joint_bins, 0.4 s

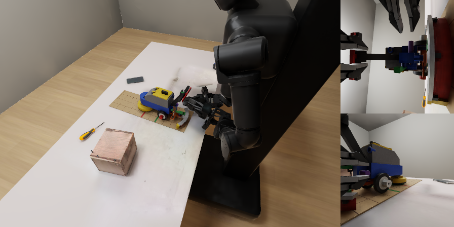R joints 25 -24 50 -88 -106 -29 45, 218 -71 85, 93 37 -1, -1 0 -100, 22. L joints 17 23 -62 -79 151 44 -74, 172 20 173, 96 -15 24, 15 99 0, 29. Camera 57 743 851, 21 -65 -73, -95 -31 0

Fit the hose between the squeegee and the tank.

132 123 126 125 126 129 131 52 131 128 127 132 122 131 122 70
